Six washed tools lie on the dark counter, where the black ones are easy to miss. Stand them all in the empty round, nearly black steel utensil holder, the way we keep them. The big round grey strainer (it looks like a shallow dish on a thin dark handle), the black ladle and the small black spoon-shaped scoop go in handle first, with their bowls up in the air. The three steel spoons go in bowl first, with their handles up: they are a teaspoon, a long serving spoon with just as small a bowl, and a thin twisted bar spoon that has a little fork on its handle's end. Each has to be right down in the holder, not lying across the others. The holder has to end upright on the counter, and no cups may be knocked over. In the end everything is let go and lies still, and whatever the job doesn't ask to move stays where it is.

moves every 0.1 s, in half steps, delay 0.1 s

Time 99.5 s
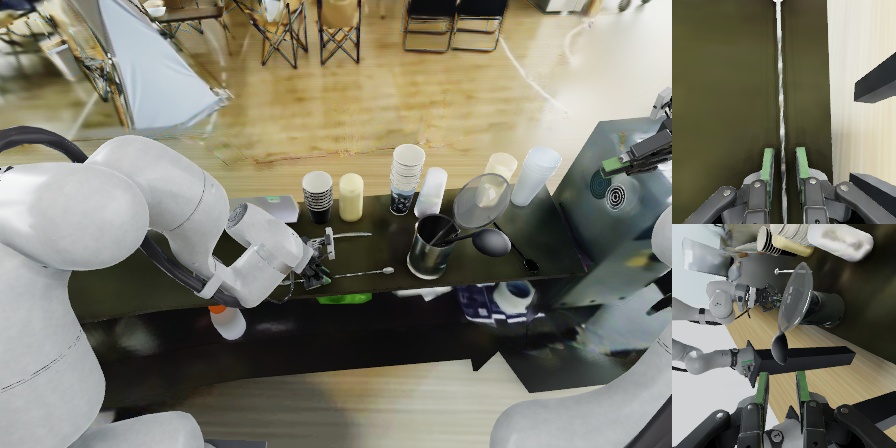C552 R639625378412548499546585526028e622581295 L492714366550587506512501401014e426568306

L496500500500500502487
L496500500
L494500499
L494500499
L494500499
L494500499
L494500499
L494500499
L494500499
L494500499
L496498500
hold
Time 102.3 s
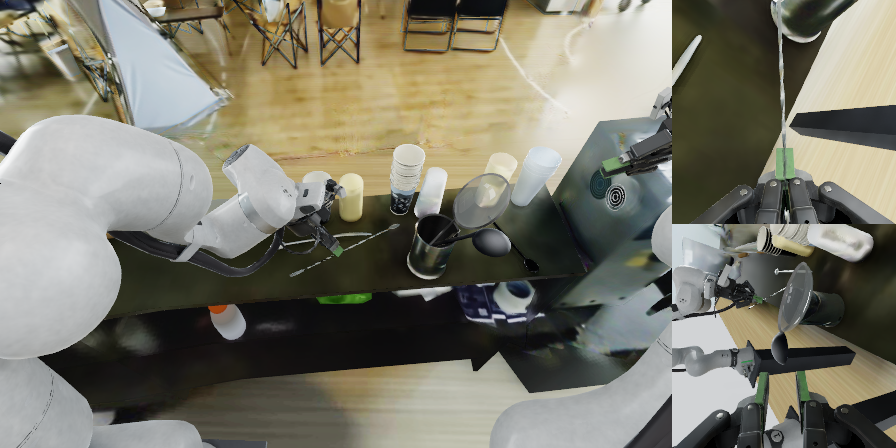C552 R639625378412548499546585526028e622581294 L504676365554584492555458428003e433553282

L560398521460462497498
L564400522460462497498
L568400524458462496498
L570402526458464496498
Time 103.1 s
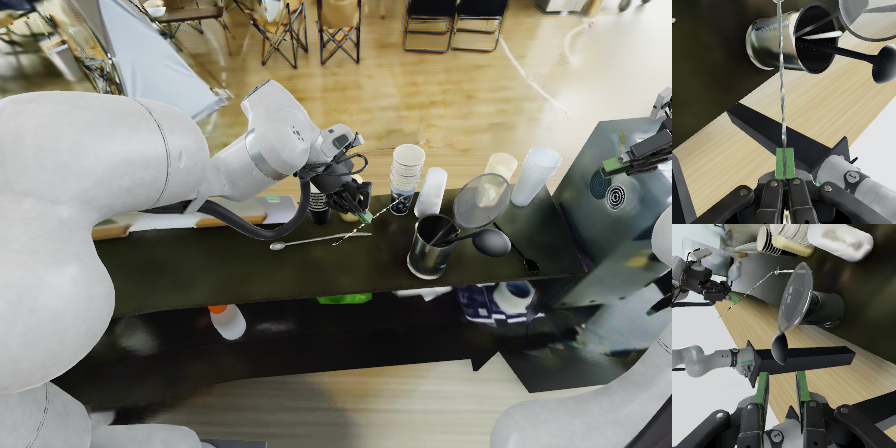C552 R639625378412548499546585526028e622581294 L521646367558579481576439478003e434552279

L579422537456466498498
L581428541456466498498
L583434543456468498498
L583436543454468498498
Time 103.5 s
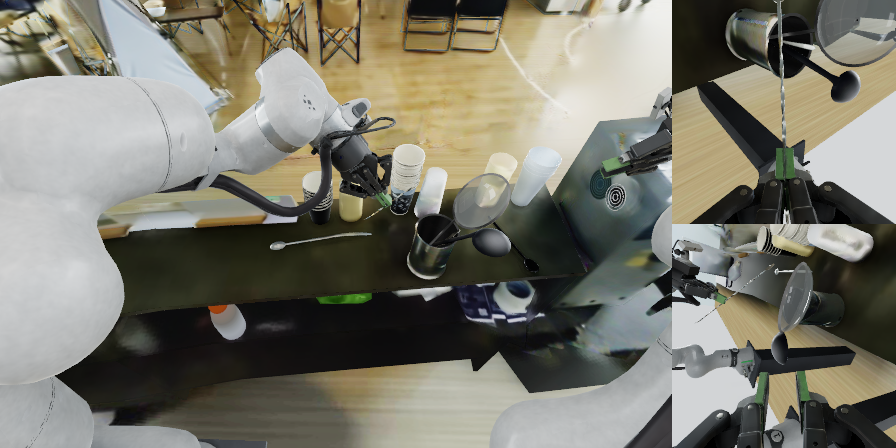C552 R639625378412548499546585526028e622581294 L530635368559577476580439503003e436553281

L581440543454468500498
L580444545454468500498
L579452543454470502498
L579456543454470502498
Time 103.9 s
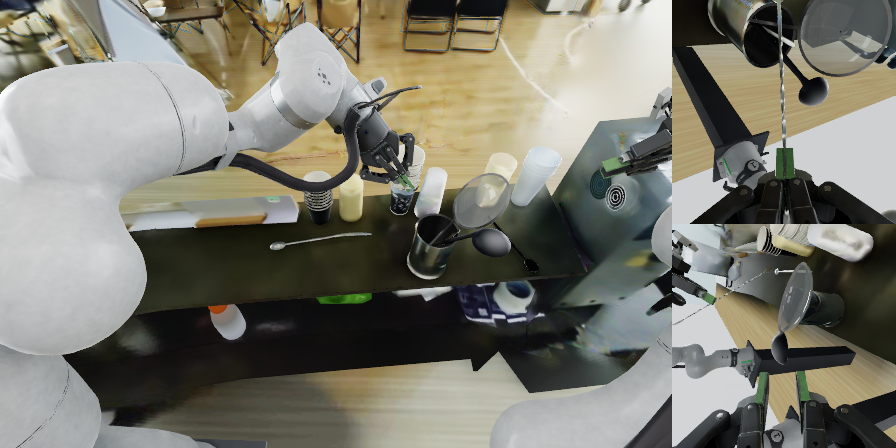C552 R639625378412548499546585526028e622581294 L542625369562573470578448534003e438556288

L577464543454470502498
L575468542454470502498
L569478540454472502498
L565484538456472502498
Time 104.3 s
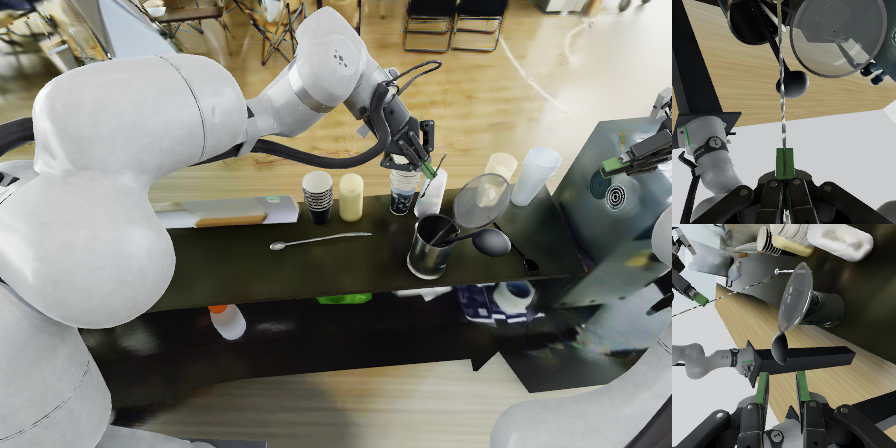C552 R639625378412548499546585526028e622581294 L551619370563569464573463558003e441560294

L549490536468480499498
L543498532476486496498
L540504527482490494498
L536506525484492495498
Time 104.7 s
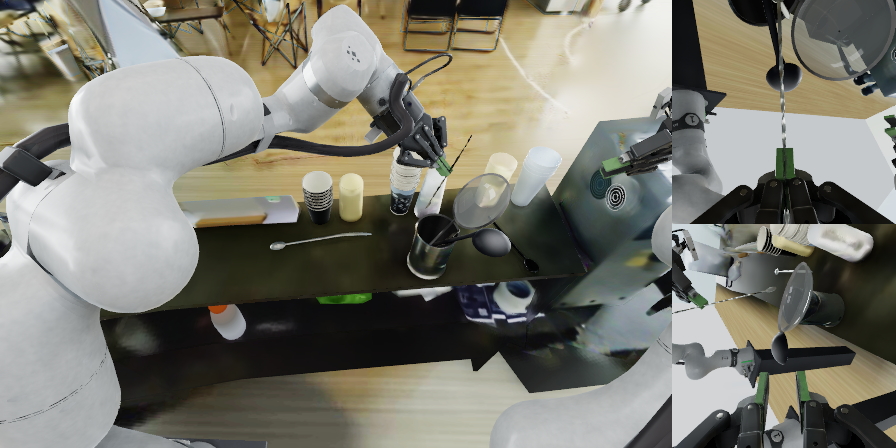C552 R639625378412548499546585526028e622581294 L557619371564566461568475569003e444564298

L534506523489494493498
L532506525491496493498
L528504526491496491498
L528504526491496491498
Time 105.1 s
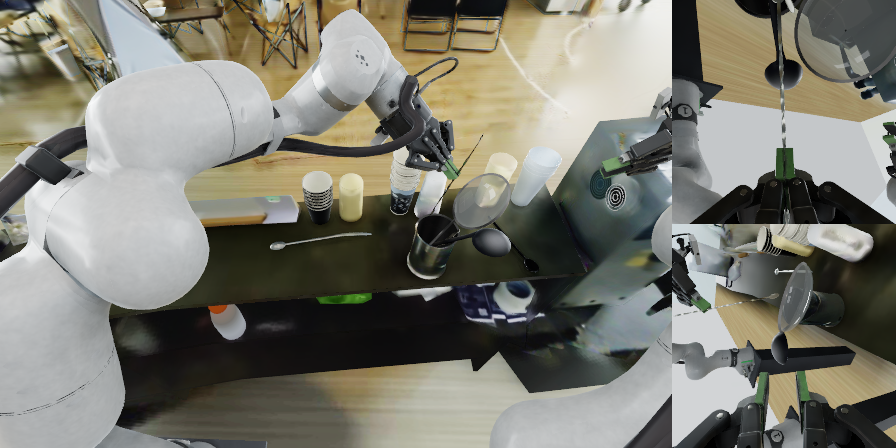C552 R639625378412548499546585526028e622581294 L561620370564565459566480572003e446566300

L528506526491496491498
L524504528493496491498
L518502530497498490498
L513498531499498490498
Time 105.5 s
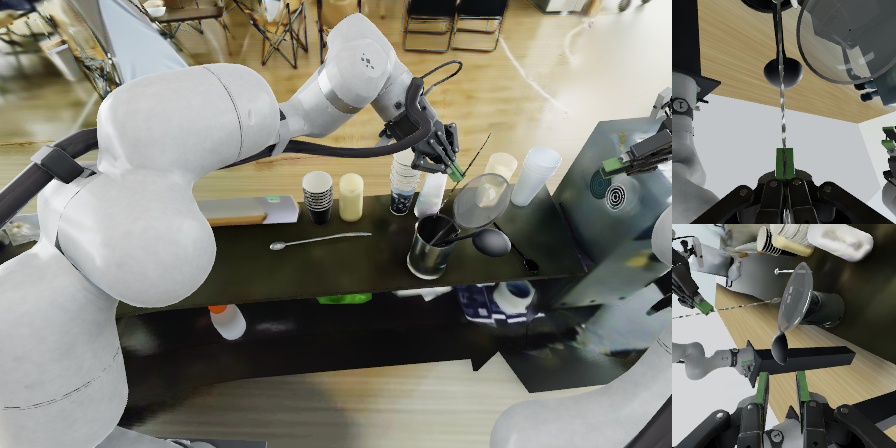C552 R639625378412548499546585526028e622581294 L563621369564565458565483574003e447567301

L509498531499498488498
L509498531499498488498
L509498531499500488498
L510498529499500488498
L512498529499500488498
L512498529499500488498
L512498529499500488498
L512498529499500488498
L512498529499500488498
L510498525499500490498
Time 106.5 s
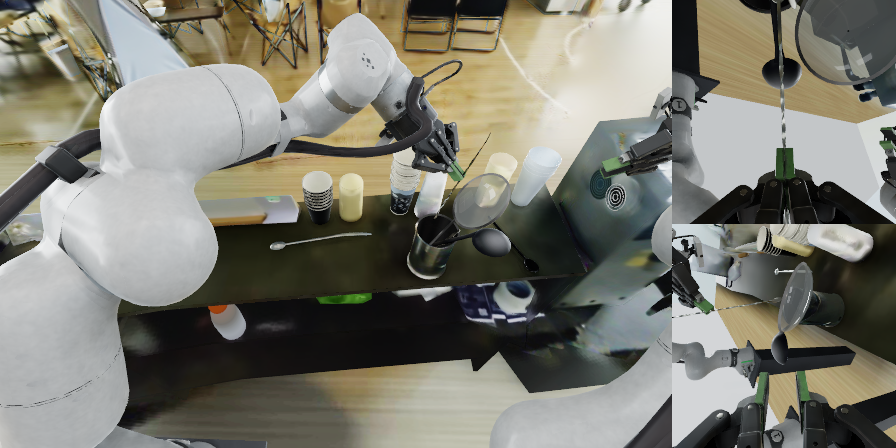C552 R639625378412548499546585526028e622581294 L563621371565564458564483575003e447568302

L508498519499500490498
L505498510501502492498
L502494504503502494498
L500492502503502494498
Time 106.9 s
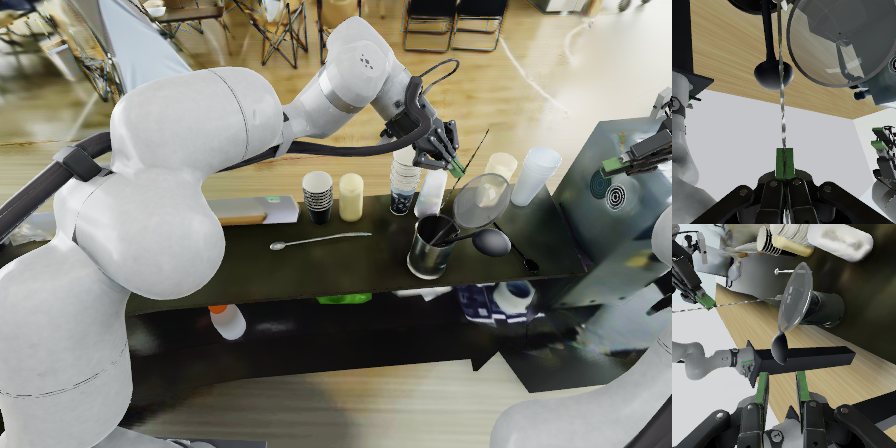C552 R639625378412548499546585526028e622581294 L564622373566562458563483575003e447570304

L500492500503502494498
L500494498503502494498
L500496498
L500496498
L500496498
L500496498
L500496498
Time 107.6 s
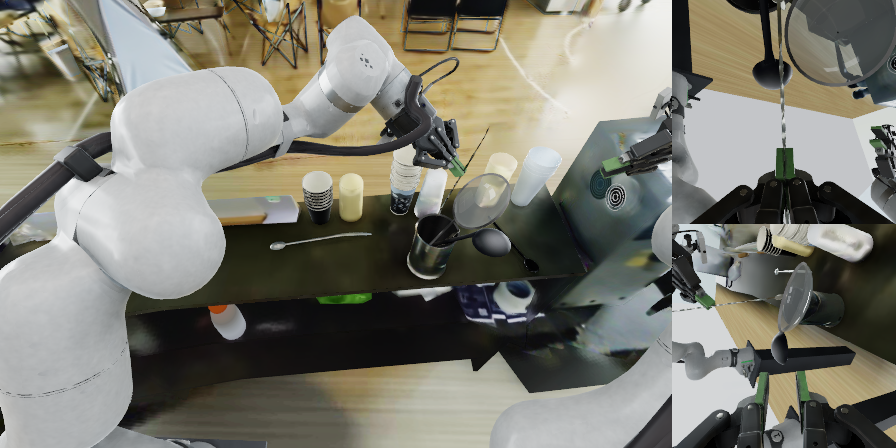C552 R639625378412548499546585526028e622581294 L565621373567562458563482575003e448570304

hold
hold
L496500500
L496502500
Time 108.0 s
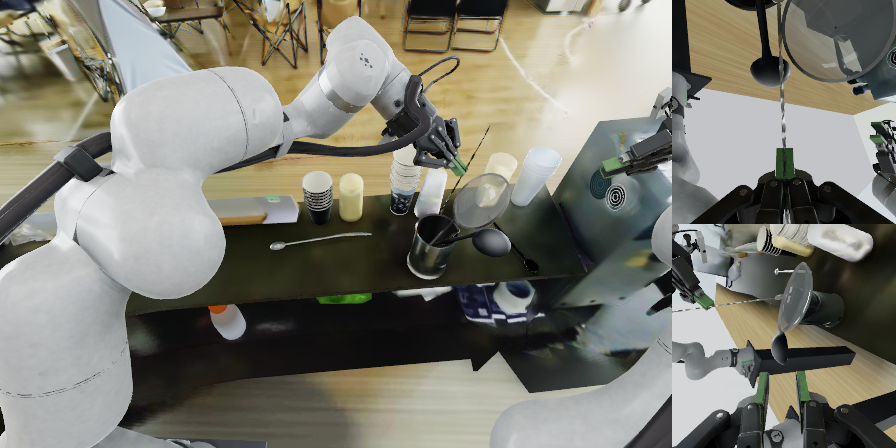C552 R639625378412548499546585526028e622581294 L565621373567561458564481574003e447570304

L496502500
L496502498
hold
hold
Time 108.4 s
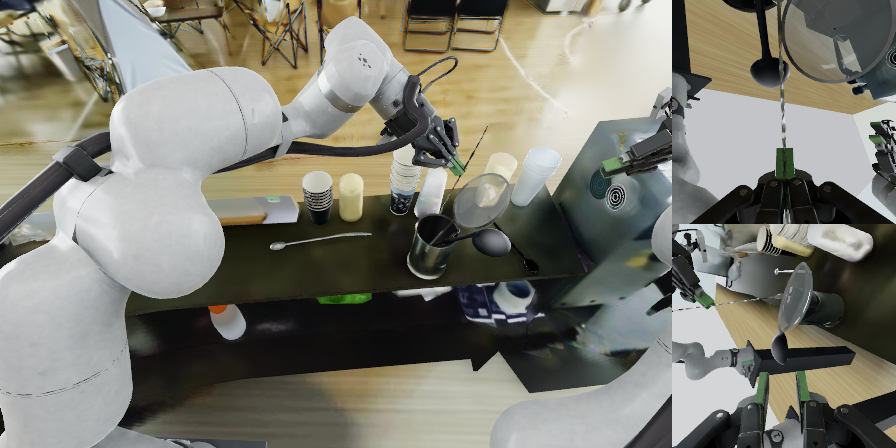C552 R639625378412548499546585526028e622581294 L564621373568561458564480574003e447570304

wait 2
L500528498
L500558502
L500554502
L501570506
L503578510
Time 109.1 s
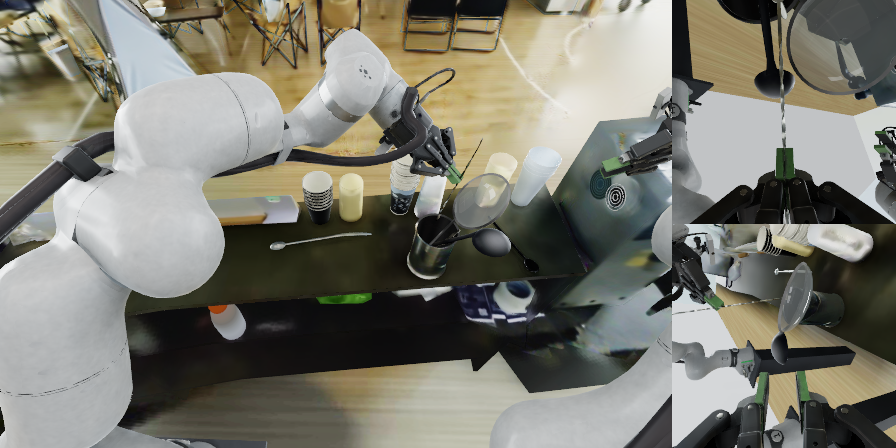C552 R639625378412548499546585526028e622581294 L564627373567561458564481574003e447570305

L505592512
L505574510
L505578512
L505580512
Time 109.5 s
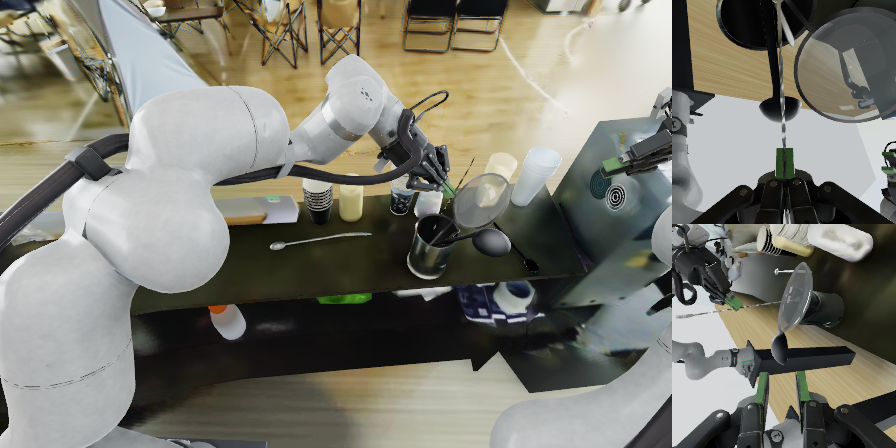C552 R639625378412548499546585526028e622581294 L564640373567561458564481575003e448573307

L505584514
L507566513
L507560511
L509552511
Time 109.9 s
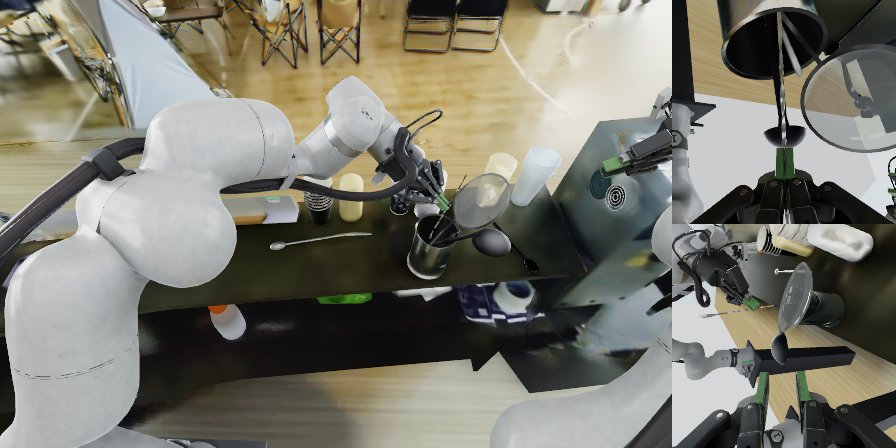C552 R639625378412548499546585526028e622581294 L563651374567561458564481575003e448576309

L509550511
L509546511
L509538509
L509532509
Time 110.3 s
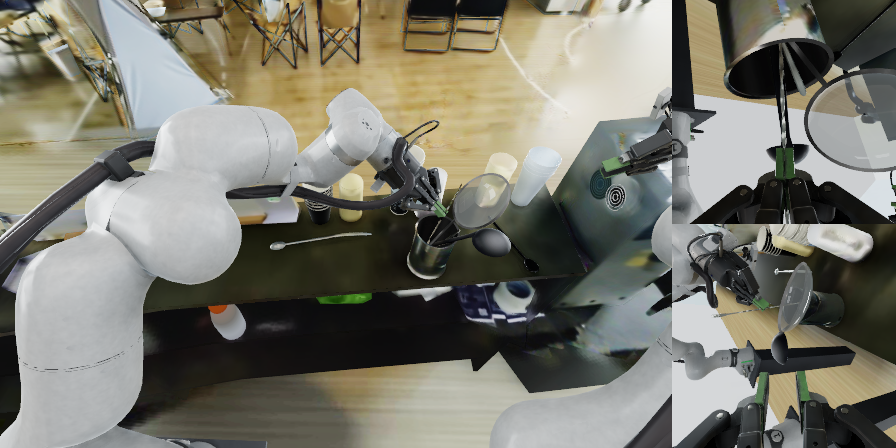C552 R639625378412548499546585526028e622581294 L563657375568561458564481575003e449578311

L509528507
L510528505
L510528505
L512528503
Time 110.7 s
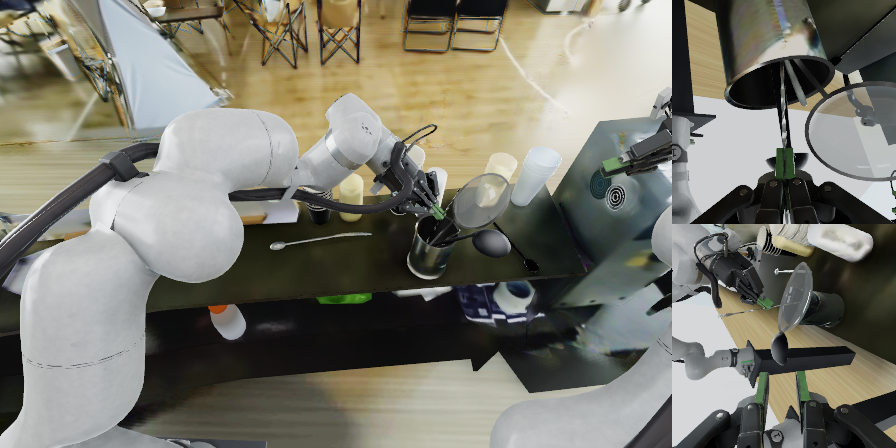C552 R639625378412548499546585526028e622581294 L563659376568561458563480575003e449579312

L512528503
L512524503
L512520503
L512514501
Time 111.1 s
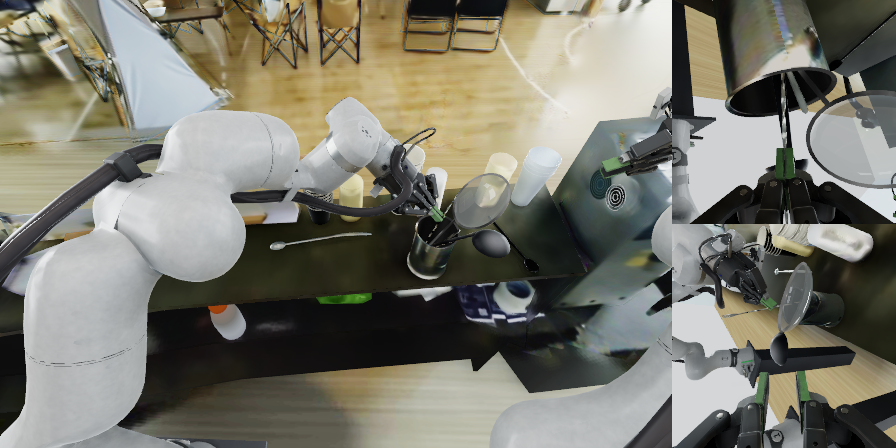C552 R639625378412548499546585526028e622581294 L563661376568560458563480575003e449580313

L510512501
L510510501
L510510503
L510510503
L510510503
L510510503
L510510503
L510508503
L510506503
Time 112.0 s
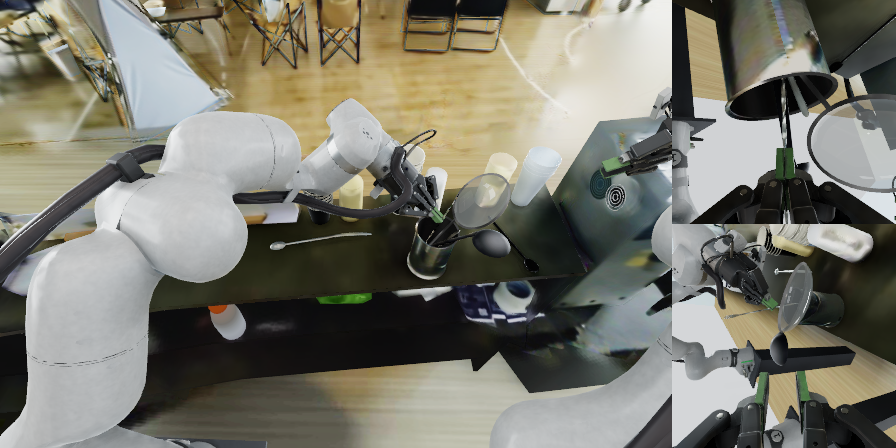C552 R639625378412548499546585526028e622581294 L564663376567561458564481575003e450580313

L508502505
L504500504
L501498506
L501496506
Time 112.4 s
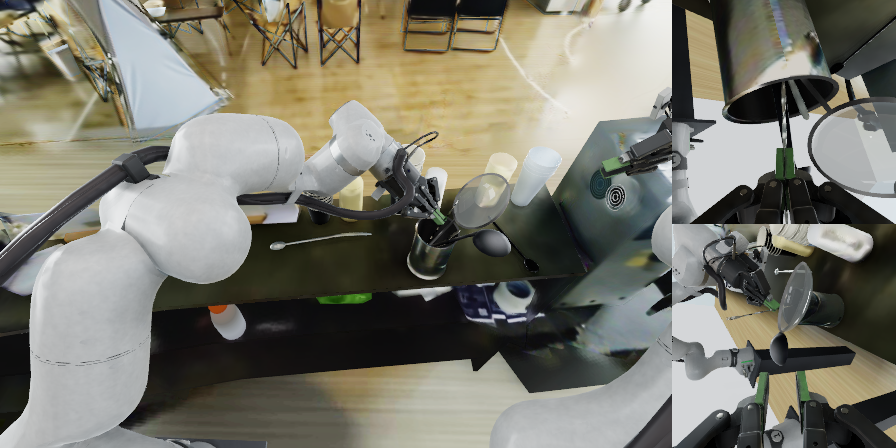C552 R639625378412548499546585526028e622581294 L564663375567561458564481575003e450581313

L499496506
L499496506
L499496506
L499496506
L499496506
L501496506
L502496504
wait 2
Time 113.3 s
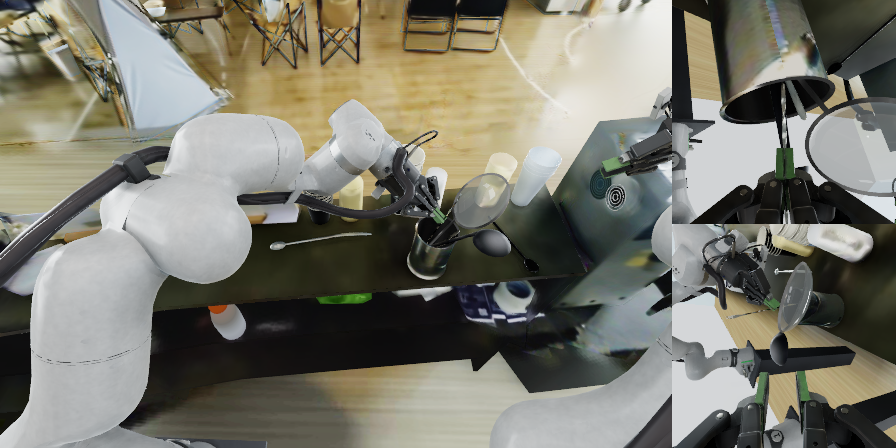C552 R639625378412548499546585526028e622581294 L564663376568561459563480575003e450581313

hold
hold
L498498500500500502518
L498498500500500502518
L496498502500500502516
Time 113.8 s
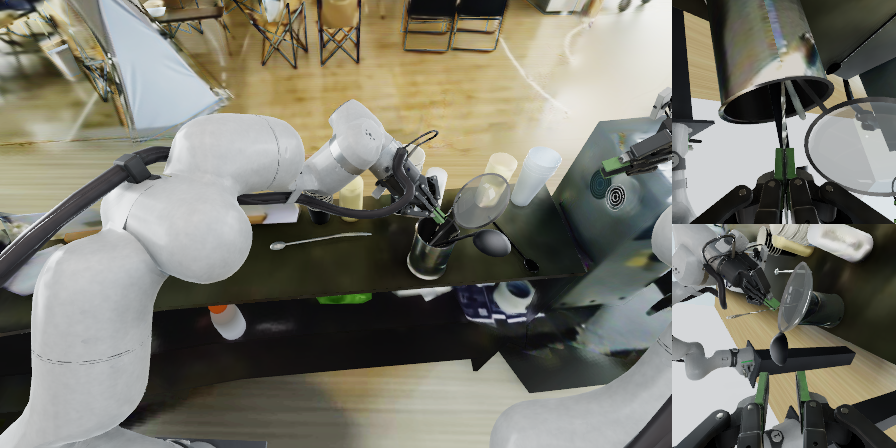C552 R639625378412548499546585526028e622581294 L565663376568561459563480575014e450581313

L492498501498500502506
L471486512497496514500
L448476524496492528500
L429478528494486542500
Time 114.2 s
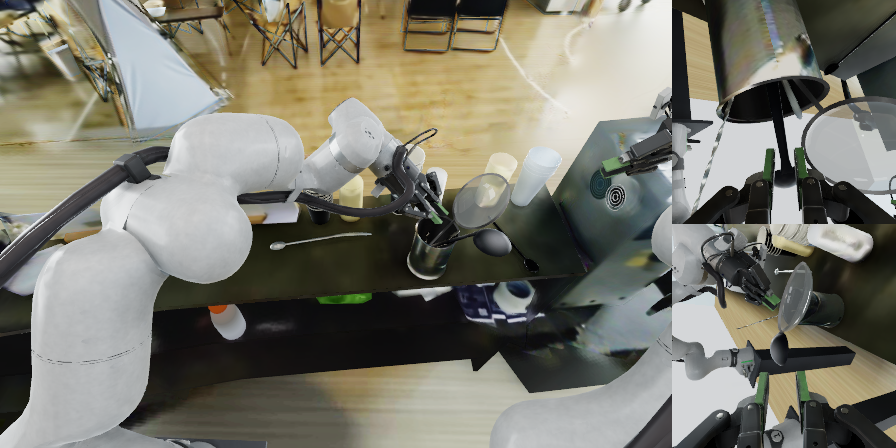C552 R639625378412548499546585526028e622581294 L563662379567562460562482576021e451581313

L418482525495484554500
L412494521497480558500
L408506516497478560500
L402518516499476560500
